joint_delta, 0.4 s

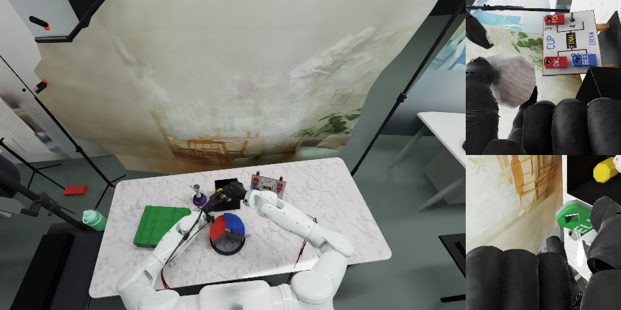R joints -46 -48 38 -111 -82 -23 18, 519 -36 305, 45 14 -88, -51 -78 -38, 46, tips -5 -108 204, -4 -168 203, -9 -122 125, 3 -126 100, 12 -120 79. L joints 59 -51 -33 -89 -49 -4 0, 502 -5 248, 8 -92 39, 74 -21 -63, 44, tips -30 111 221, -23 164 202, -22 124 120, -8 125 110, 5 126 101. Camera -46 -7 1296, 62 -4 -78, -10 -99 -3

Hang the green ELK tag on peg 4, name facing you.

R496489490523482507483499t500500500 L500500500500500500500486t500500500i500500500m500500500
